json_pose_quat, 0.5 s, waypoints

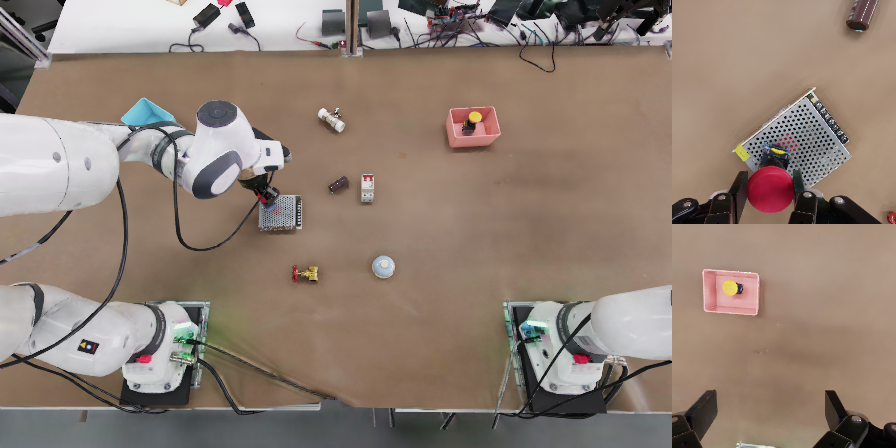R 556 -528 428, -11 -1 -99, 13 -99 -1, 85. L 350 253 117, -1 -1 -100, -58 -81 1, 38. Camera -12 36 938, 32 2 -95, 0 -100 -2
{"right": {"position": [0.556, -0.528, 0.428], "rotation": [0.001, -0.996, -0.064, 0.054], "gripper": 0.085}, "left": {"position": [0.350, 0.253, 0.117], "rotation": [0.005, 0.952, -0.307, -0.004], "gripper": 0.038}}

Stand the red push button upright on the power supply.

{"left": {"position": [0.351, 0.255, 0.116], "rotation": [0.001, 0.951, -0.309, -0.003], "gripper": 0.000}}
